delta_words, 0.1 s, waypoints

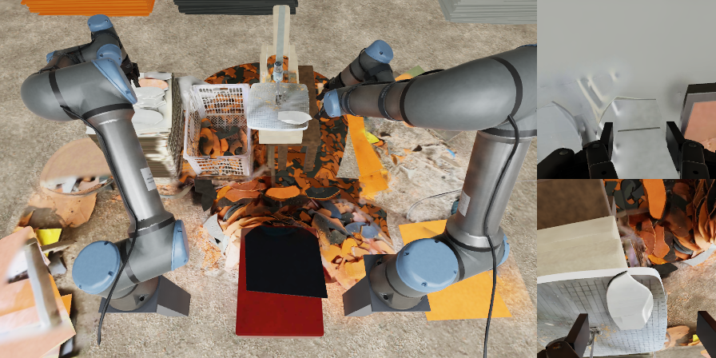R 165 857 776, -49 87 8, -17 0 -99, 87. L -587 944 969, -1 100 -1, 23 1 97, 48. Camera 936, -1 87 49, 100 2 0

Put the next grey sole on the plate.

R left 1 down 1 tipaway 0 open 1 L right 141 up 27 near 47 tipaway 0 close 41
